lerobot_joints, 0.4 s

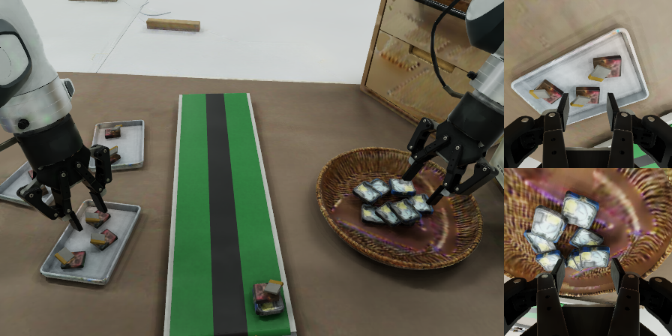R joints -11 -1 6 -132 26 118 49, 464 -312 82, -14 39 -91, -92 -38 -2, 56. L joints -21 -6 3 -140 -18 128 -58, 420 221 51, -15 -20 -97, 81 -58 0, 44. Camera 6 -17 516, 75 -3 -66, -1 -100 3
{"right_j1.pos": -10.8, "right_j2.pos": -0.7, "right_j3.pos": 6.4, "right_j4.pos": -132.0, "right_j5.pos": 25.6, "right_j6.pos": 118.2, "right_j7.pos": 49.5, "right_grip.pos": 63, "left_j1.pos": -20.6, "left_j2.pos": -5.7, "left_j3.pos": 3.3, "left_j4.pos": -140.1, "left_j5.pos": -17.8, "left_j6.pos": 128.4, "left_j7.pos": -57.7, "left_grip.pos": 50}

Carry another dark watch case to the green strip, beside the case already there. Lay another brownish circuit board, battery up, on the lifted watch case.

{"right_j1.pos": -11.5, "right_j2.pos": 0.8, "right_j3.pos": 5.8, "right_j4.pos": -130.5, "right_j5.pos": 24.1, "right_j6.pos": 115.8, "right_j7.pos": 47.8, "right_grip.pos": 63, "left_j1.pos": -20.6, "left_j2.pos": -5.7, "left_j3.pos": 3.3, "left_j4.pos": -140.2, "left_j5.pos": -17.8, "left_j6.pos": 128.4, "left_j7.pos": -57.7, "left_grip.pos": 50}
